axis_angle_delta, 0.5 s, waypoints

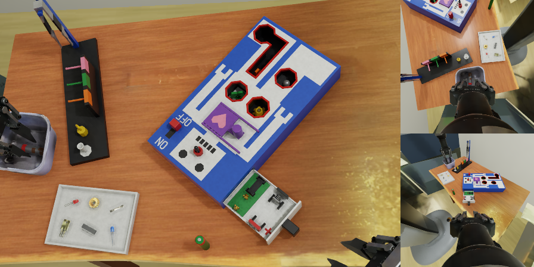R 279 -223 113, 36 46 -81, 78 -63 -1, 25. L 452 287 25, -3 -17 -98, -98 17 0, 26. Camera 152 -199 850, 36 21 -91, 8 -98 -19

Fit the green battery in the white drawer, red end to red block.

right position: 0.0 0.0 0.0; gripper: 2.6
left position: -0.4 -0.7 4.4; rotation: -0.84 0.45 -0.30 1.3; gripper: 2.6
